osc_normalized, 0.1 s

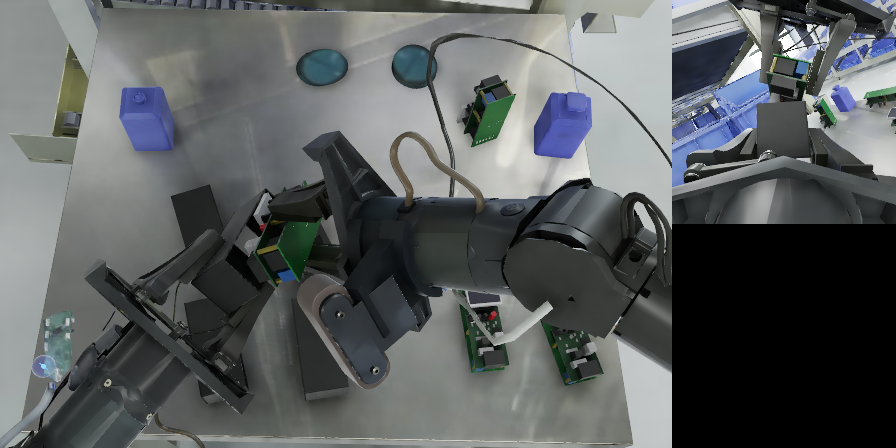R 210 38 220, 32 69 -65, -52 -44 -73, 34. L 192 96 182, 80 -60 2, -49 -66 -57, 41. Camera -4 20 712, 41 -1 -91, 1 -100 2

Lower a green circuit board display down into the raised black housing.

[0.017, -0.006, -0.009, -0.019, -0.020, -0.012, 1.00, 0.000, 0.000, 0.000, 0.000, 0.000, 0.000, 1.00]
